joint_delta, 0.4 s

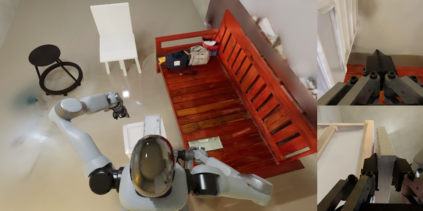R joints -68 28 -16 112 -76 31 35, 213 3 397, 9 100 0, 0 1 100, 19. L joints 129 54 -58 -86 109 -19 -36, 505 226 306, 5 -25 -97, 95 30 -2, 0. Camera -92 -18 1522, 50 1 -86, 3 -100 1

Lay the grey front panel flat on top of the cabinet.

R483451509487496498563526
